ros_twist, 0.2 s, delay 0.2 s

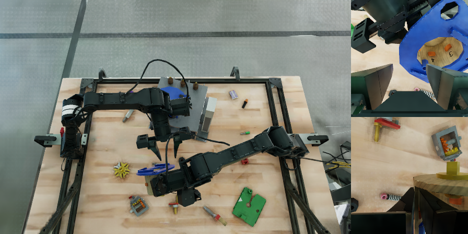R -150 50 130, 2 43 -90, -34 85 40, 4. L -68 54 192, -70 -17 -69, -17 98 -6, 48. Camera -310 19 1023, 43 1 -90, 0 -100 -1

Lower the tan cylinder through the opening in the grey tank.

right_twist: {linear: {x: 0.003, y: -0.001, z: -0.003}, angular: {x: -0.01, y: -0.01, z: 0.03}}
right_gripper: {position: 0.000}
left_twist: {linear: {x: -0.028, y: -0.005, z: -0.028}, angular: {x: 0.00, y: -0.01, z: 0.01}}
left_gripper: {position: 0.048}
